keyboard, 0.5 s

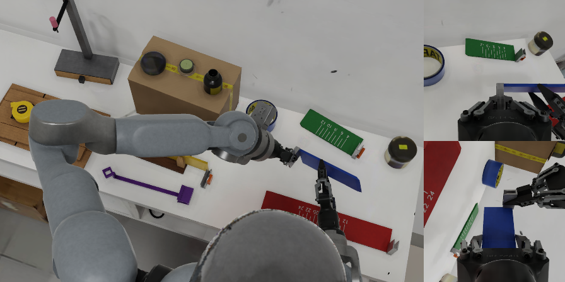R 280 1183 507, 4 14 99, -32 -94 15, 64. L 208 1189 544, 55 81 20, 72 -34 -61, 13. Camera 1300, 0 90 44, 100 0 0

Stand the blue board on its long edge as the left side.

R> z13 L> x13
